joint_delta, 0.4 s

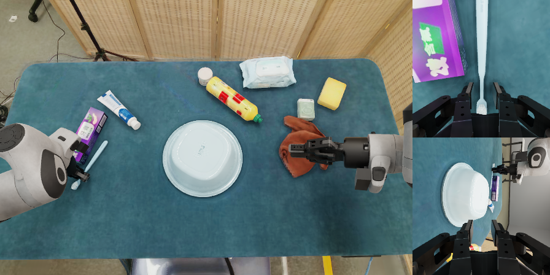R joints -29 11 4 -135 62 101 78, 459 -240 199, 12 90 -42, 6 41 91, 27. L joints 12 17 7 -149 -8 166 5, 403 400 23, 0 0 -100, -40 -92 0, 28. Camera 233 -19 837, 37 3 -93, 6 -100 -1

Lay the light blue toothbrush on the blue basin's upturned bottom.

R500500500500500500500501 L513506490503500506504501
